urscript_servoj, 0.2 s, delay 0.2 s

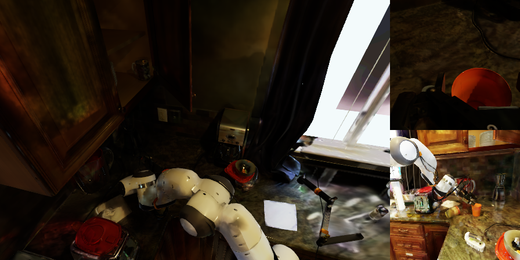R joints 25 41 0 -87 -70 110 -54, 731 106 109, 41 -77 -48, -89 -45 -4, 88. Camera -63 316 1062, 70 -35 -62, -45 -89 0
servoj([0.4326, 0.7097, -0.0062, -1.5137, -1.2171, 1.9190, -0.9379])
rq_move(0)

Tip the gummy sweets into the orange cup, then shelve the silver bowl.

servoj([0.3987, 0.5114, -0.0152, -1.7354, -1.1949, 1.9024, -0.9005])
